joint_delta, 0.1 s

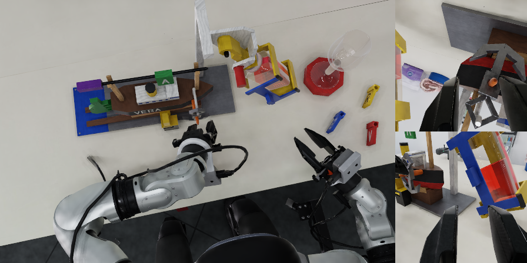R joints 28 -41 -8 -18 43 -20 32, 228 -194 129, 85 52 1, 52 -85 1, 22. L joints -70 45 -72 -30 60 7 -69, 293 -2 112, 63 -28 -72, 4 94 -34, 30. Camera 142 39 844, 19 -4 -98, -19 -98 0

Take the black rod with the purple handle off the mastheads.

R500500500500500500500501 L508527537426486546454513
